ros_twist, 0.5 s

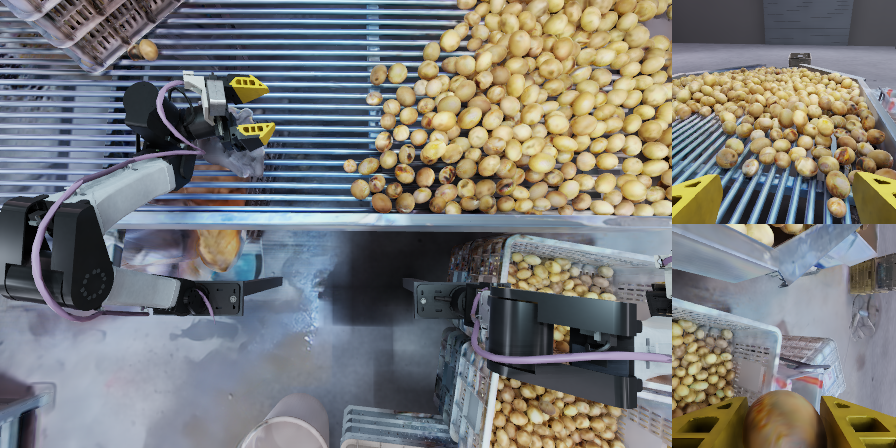R 41 -648 655, 40 -66 -64, 4 -68 73, 36. L 356 96 717, 20 -98 -1, -98 -20 2, 67. Camera 78 -64 1265, 12 6 -99, 0 -100 -6

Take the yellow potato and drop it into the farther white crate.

right_twist: {linear: {x: -0.256, y: -0.052, z: -0.071}, angular: {x: 0.11, y: 0.10, z: -0.62}}
right_gripper: {position: 0.000}
left_twist: {linear: {x: 0.000, y: 0.000, z: 0.000}, angular: {x: 0.00, y: 0.00, z: 0.00}}
left_gripper: {position: 0.068}
